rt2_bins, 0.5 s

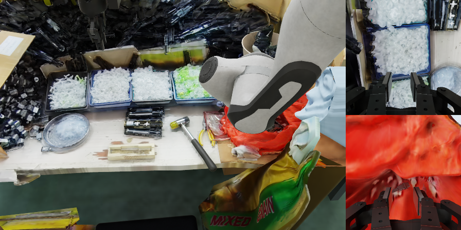R 440 -357 69, 8 -69 -72, -99 -10 -1, 30. L 665 151 245, 3 2 -100, -99 10 -3, 26. Camera -124 -13 727, 69 -4 -72, -8 -100 -2

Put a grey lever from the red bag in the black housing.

0 129 129 127 128 128 128 165 168 146 135 125 112 151 138
